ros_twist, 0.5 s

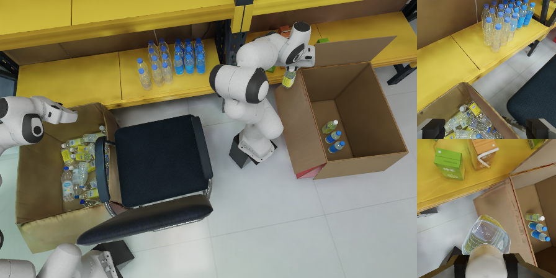R 109 -874 658, -12 -11 -99, -73 -66 16, 30. L 574 153 755, 19 -46 -87, -92 -39 0, 73. Camera -223 -28 1734, 26 -22 -94, -63 -77 0

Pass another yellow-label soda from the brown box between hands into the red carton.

right_twist: {linear: {x: -0.074, y: -0.097, z: 0.015}, angular: {x: 0.00, y: -0.11, z: -0.25}}
right_gripper: {position: 0.000}
left_twist: {linear: {x: 0.000, y: 0.000, z: 0.001}, angular: {x: 0.00, y: 0.00, z: 0.00}}
left_gripper: {position: 0.074}
